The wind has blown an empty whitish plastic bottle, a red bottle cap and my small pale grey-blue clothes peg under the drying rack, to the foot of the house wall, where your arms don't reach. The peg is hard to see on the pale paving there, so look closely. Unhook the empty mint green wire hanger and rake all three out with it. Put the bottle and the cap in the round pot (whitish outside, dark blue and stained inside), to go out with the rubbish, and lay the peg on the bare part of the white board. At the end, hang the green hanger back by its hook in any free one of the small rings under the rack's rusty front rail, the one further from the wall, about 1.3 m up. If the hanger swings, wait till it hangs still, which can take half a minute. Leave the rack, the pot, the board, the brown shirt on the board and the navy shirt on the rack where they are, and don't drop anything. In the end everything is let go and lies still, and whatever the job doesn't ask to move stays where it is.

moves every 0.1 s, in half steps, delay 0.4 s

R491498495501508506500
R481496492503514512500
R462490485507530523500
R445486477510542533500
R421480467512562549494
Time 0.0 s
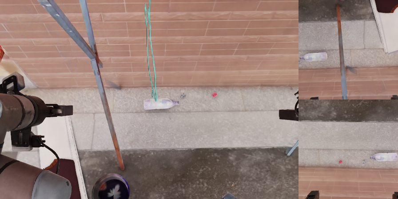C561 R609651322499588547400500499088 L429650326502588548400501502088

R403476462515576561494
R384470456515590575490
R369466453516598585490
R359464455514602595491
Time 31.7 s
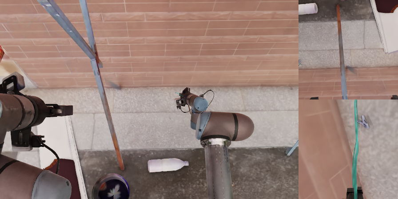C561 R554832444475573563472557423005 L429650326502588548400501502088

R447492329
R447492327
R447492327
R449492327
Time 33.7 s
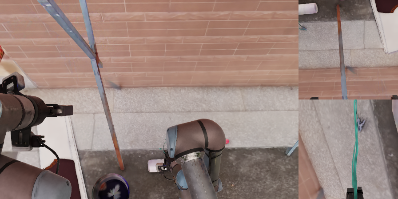C561 R524831345475573564472557423005 L429650326502588548400501502088

hold
hold
hold
hold
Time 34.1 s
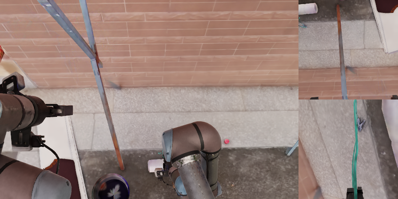C561 R522831338475573564472557423005 L429650326502588548400501502088

hold
R509496527
R517490554
R521450572
R524408584
R517358576503496496495
R512318567507494493495
R498306565522482481495
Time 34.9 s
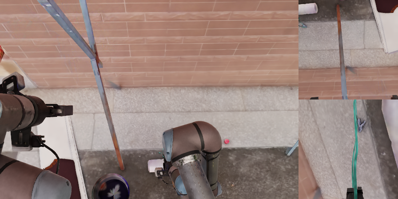C561 R523831340475573563472557423005 L429650326502588548400501502088

R486304564535474470495
R474318568547466458495
R464328569554460451495
R460334569558458447495
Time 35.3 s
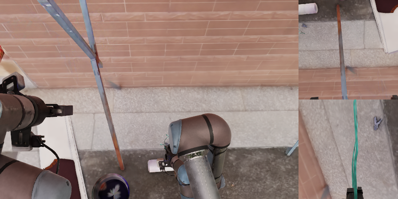C561 R525819348476573564473558423005 L429650326502588548400501502088

R458336568562456444495
R455334564561458442495
R455330560563460440495
R456326552565464440495
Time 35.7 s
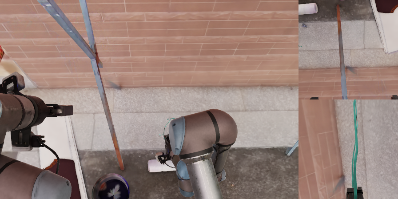C561 R523795357477565573493573432005 L429650326502588548400501502088

R455320546565468438495
R456316538565472438495
R456312532567476435495
R457306523567480435495
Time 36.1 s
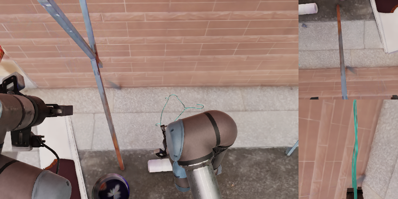C561 R517775365477551583523586454005 L429650326502588548400501502088

R458302517566482433495
R461298507566488433495
R464296498566492433495
R466292488568496433495
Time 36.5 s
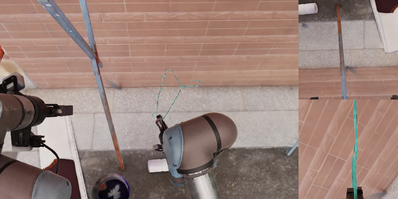C561 R512754370477533592550585482005 L429650326502588548400501502088

R470288482568500433495
R472286471568506433495
R477282462568512433495
R482280450567518435495
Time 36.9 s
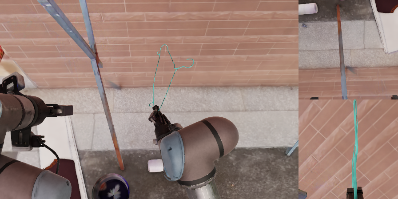C561 R507731371477513596572569508005 L429650326502588548400501502088

R487278441567524437495
R493278440563526442495
R495278442560526446495
R497290460547522458495
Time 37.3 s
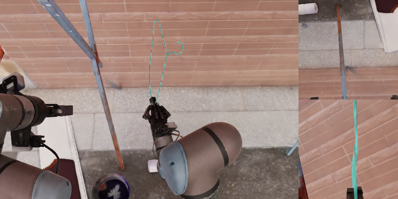C561 R504706368479492597588542523005 L429650326502588548400501502088

R499302476536518467495
R500316498524512479495
R500324514515506488495
R498346520507504495495
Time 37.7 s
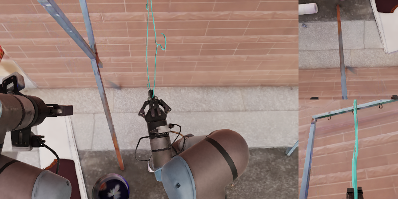C561 R502680362483471594597513521005 L429650326502588548400501502088

R501366524
R502404518
R501436512
R503462508
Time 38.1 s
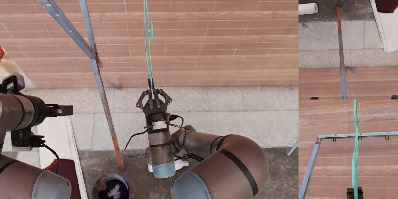C561 R502658361485462591599500516005 L429650326502588548400501502088

R502480504
R502488502
R502492500
R502494500
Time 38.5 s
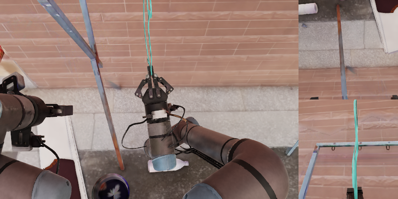C561 R502645363485461591599500516005 L429650326502588548400501502088

R502496500
hold
hold
hold
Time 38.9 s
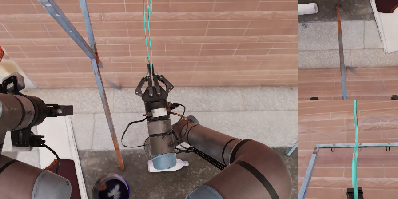C561 R502643363486461591599500516005 L429650326502588548400501502088

hold
R497504523
R495504545502500500495
R496508535494500499495
R498514518484500498495
R500514486473500497495
R503510461466500498495
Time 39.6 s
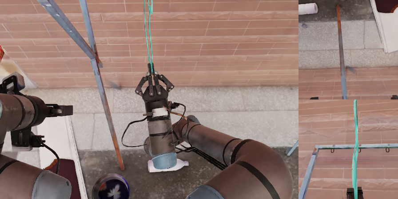C561 R502643364486460591599500515005 L429650326502588548400501502088

R505506441461500497495
R506506431459500497495
R507502425457500497495
R507498423457500497495
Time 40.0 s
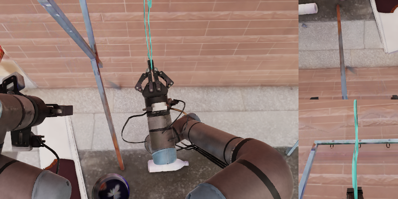C561 R502644367486464592599499515005 L429650326502588548400501502088

R506494421457500497495
R506490421457500495495
R508486418457500495495
R508486418457500495495
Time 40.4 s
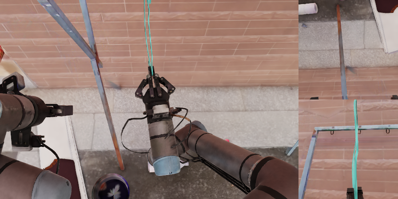C561 R502644359485481597599501515005 L429650326502588548400501502088

R508482420457500495495
R509480422459500497495
R507478427459500497495
R507476429459500497495
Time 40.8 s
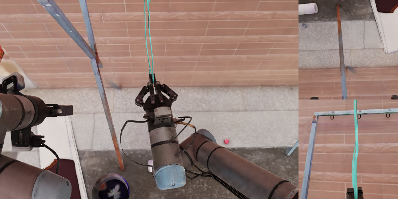C561 R503642350485499599599502515005 L429650326502588548400501502088

R508474433459500497495
R506470433461500497495
R507476439463500496495
R505482445465500496495
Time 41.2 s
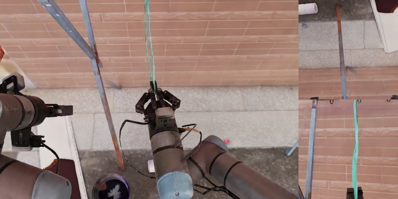C561 R504640342485514598599503515005 L429650326502588548400501502088

R505490461473500497495
R503496473482500498495
R500498484490500499495
R499500492
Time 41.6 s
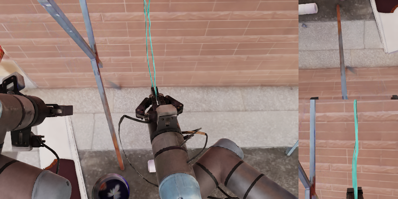C561 R505636334485532594599504514005 L429650326502588548400501502088

R500502496
R498502498
R498504498
R498504498
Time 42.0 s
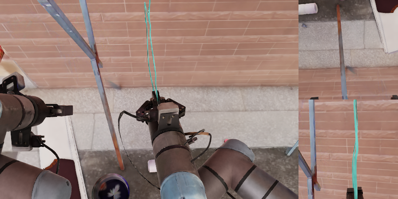C561 R505635330486540591599504514005 L429650326502588548400501502088

R498504498500500500525
R498502498500500500525
R500502496500500500535
R500502496500500500535
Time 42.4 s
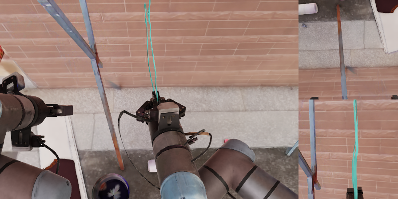C561 R505635330486540590599504514005 L429650326502588548400501502088

R503492473500500500525
R506482451500500500511
R515478426498500500505
R525480406496502500500
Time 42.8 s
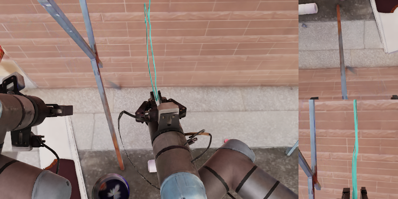C561 R505635330486540590599505514022 L429650326502588548400501502088

R547530420490504499507
R567582441482506500507
R584634466476508501510
R599672484472508501509
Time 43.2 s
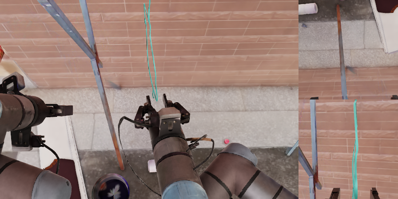C561 R506633325486540590599505514040 L429650326502588548400501502088

R609692501470510502509
R614702510468510502507
R620702524470510502507
R625700533470510502506
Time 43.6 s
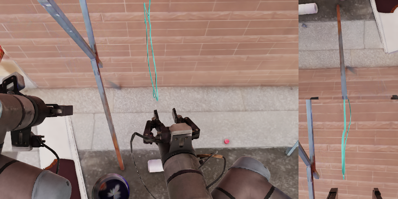C561 R512638317487544589599505512045 L429650326502588548400501502088

R629692547472510501507
R634688556474508501506
R637682566476508501500
R640676572476508503500
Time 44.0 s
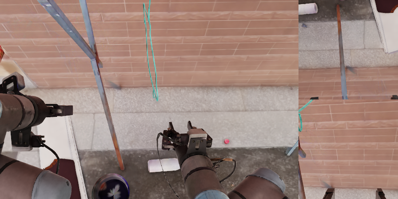C561 R526663318491556582600507506054 L429650326502588548400501502088

R640674578476508503500
R641672580476508503500
R643672579476508503500
R643672581478508501500
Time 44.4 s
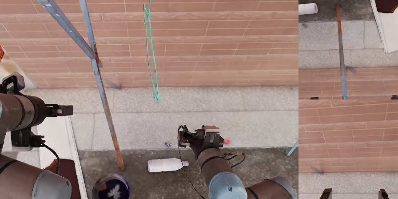C561 R542686325493565576600508502060 L429650326502588548400501502088

R643672581478508501500
R643672581478508501500
R643674579478506503500
R643674579476506503500
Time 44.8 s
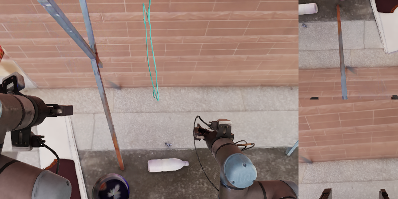C561 R559707335495572569600509498060 L429650326502588548400501502088

R641674580476506503500
R638678578476508503500
R634684574476508501500
R631688569476508501500
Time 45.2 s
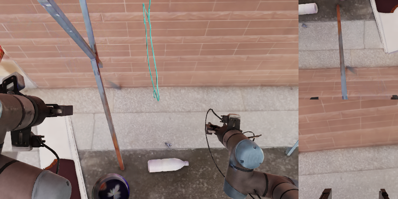C561 R576727345497578562599509494060 L429650326502588548400501502088

R625694563476508501500
R620698560474508501500
R615704554474510501500
R611708549472510501500
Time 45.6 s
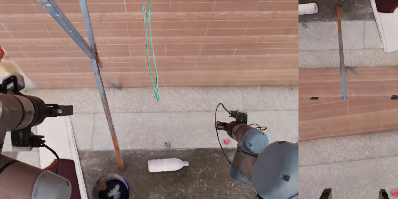C561 R592748355498584554599509490060 L429650326502588548400501502088

R604712544472510501500
R599716536472510503500
R590720531470510504500
R586722526470510504500
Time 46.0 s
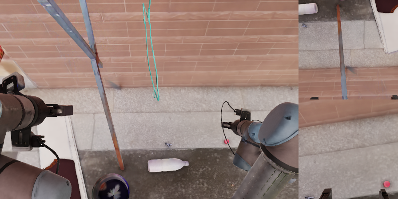C561 R607771363499589545599508486060 L429650326502588548400501502088

R579726521470510502500
R574728515470510502500
R572730511470510502500
R568730510470510502500
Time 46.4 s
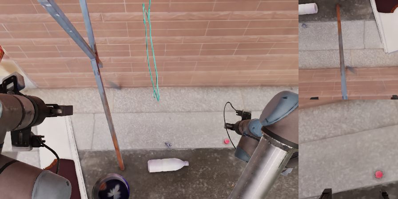C561 R619796368500594535598507481060 L429650326502588548400501502088

R567730508470510502500
R565730508468510502500
R563724506470510502500
R561718507470510502500
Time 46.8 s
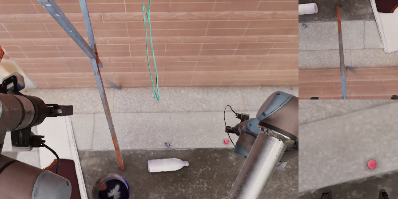C561 R629823371501597523597505476060 L429650326502588548400501502088

R553684504476508503500
R543652503480506502500
R528604501486504502500
R518566498490502501500
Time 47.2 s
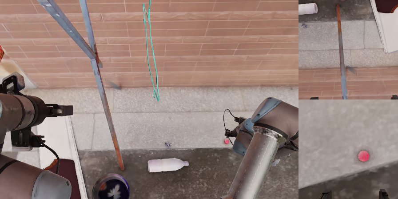C561 R637850372501599511596502472060 L429650326502588548400501502088

R510536497494502501500
R503520496
R502510496
R500506496
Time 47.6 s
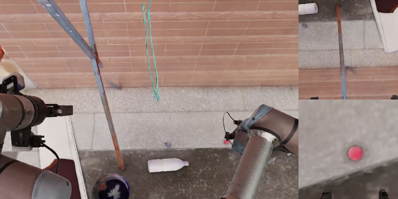C561 R642869373500600502595500469060 L429650326502588548400501502088

R500504496
hold
hold
hold
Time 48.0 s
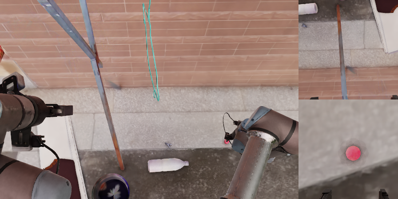C561 R643872373500600500595500469060 L429650326502588548400501502088

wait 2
R503518512
R507538523
R514572545
R515600561
R517622571
R519634574
